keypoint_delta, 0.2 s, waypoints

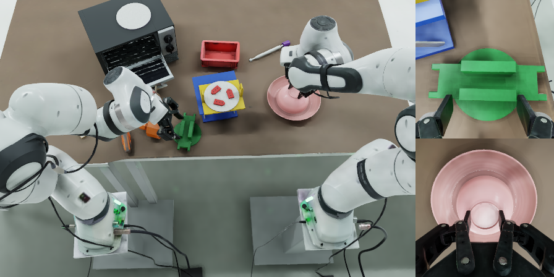R 310 1098 700, 0 100 -1, -58 1 81, 46. L -109 1131 570, 48 88 -5, -11 1 -99, 76. Camera 1165, -1 91 42, 100 1 0

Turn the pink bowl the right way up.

R501500496475500534521499469 L498497497499500496500501505
